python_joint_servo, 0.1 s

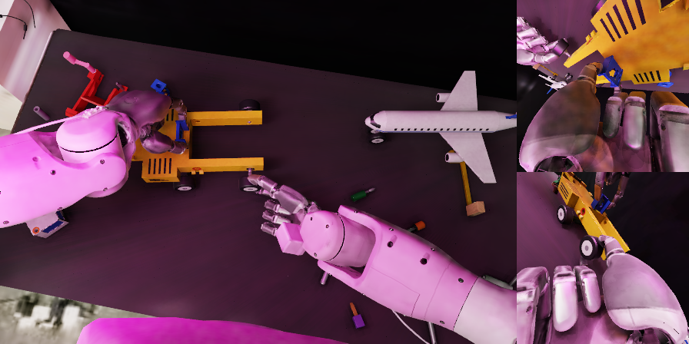R joints 60 -35 -8 90 30 -27 -7, 420 44 61, 31 95 -4, 8 1 100, 43, tips -51 -71 200, -49 -125 200, -26 -78 97, -6 -81 91, 13 -87 80. L joints 90 -56 -26 99 -74 -9 -29, 487 195 112, 4 -27 -96, 95 30 -5, 42, tips -52 73 194, -54 126 195, -28 80 95, -9 83 91, 11 89 80. Camera 220 2 802, 30 5 -95, 16 -99 0
right.servo_j([1.049, -0.616, -0.137, 1.568, 0.523, -0.469, -0.115])
right.gripper.move(0.043)
right.move_thumb(-0.051, -0.071, 0.200)
right.move_index(-0.049, -0.125, 0.200)
right.move_middle(-0.026, -0.078, 0.097)
right.move_ring(-0.006, -0.081, 0.091)
right.move_little(0.013, -0.087, 0.080)
left.servo_j([1.568, -0.985, -0.450, 1.724, -1.295, -0.154, -0.514])
left.gripper.move(0.042)
left.move_thumb(-0.052, 0.073, 0.194)
left.move_index(-0.054, 0.126, 0.195)
left.move_middle(-0.028, 0.080, 0.095)
left.move_ring(-0.009, 0.083, 0.091)
left.move_little(0.011, 0.089, 0.080)

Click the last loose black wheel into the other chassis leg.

right.servo_j([1.053, -0.610, -0.136, 1.559, 0.523, -0.466, -0.122])
right.gripper.move(0.000)
left.servo_j([1.568, -0.985, -0.450, 1.724, -1.295, -0.154, -0.515])
left.gripper.move(0.000)
left.move_thumb(-0.053, 0.073, 0.195)
left.move_index(-0.054, 0.127, 0.195)
